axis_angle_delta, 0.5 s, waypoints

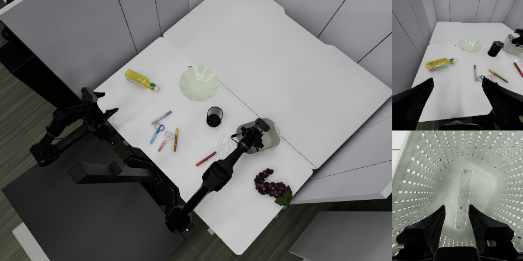R 559 -245 46, 27 3 -96, 7 -100 -1, 47. L 100 308 250, 85 -2 -53, 0 -100 3, 100. Camera 77 -315 1392, 20 21 -96, 75 -66 1

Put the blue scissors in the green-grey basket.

right position: -3.1 2.3 7.6; rotation: 0.42 -0.88 0.24 1.3; gripper: 4.8
left position: 0.0 0.0 0.0
